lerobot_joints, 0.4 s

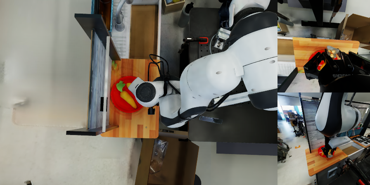R joints 18 46 -1 -121 8 161 3, 492 151 80, -10 1 -99, -12 99 2, 45. Camera 547 225 1275, 1 -9 -100, -100 -7 0
{"j1.pos": 18.1, "j2.pos": 45.8, "j3.pos": -1.1, "j4.pos": -120.6, "j5.pos": 7.8, "j6.pos": 160.9, "j7.pos": 3.0, "grip.pos": 52}

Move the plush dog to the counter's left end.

{"j1.pos": 24.1, "j2.pos": 48.4, "j3.pos": -1.3, "j4.pos": -113.3, "j5.pos": 7.8, "j6.pos": 155.0, "j7.pos": 9.8, "grip.pos": 5}
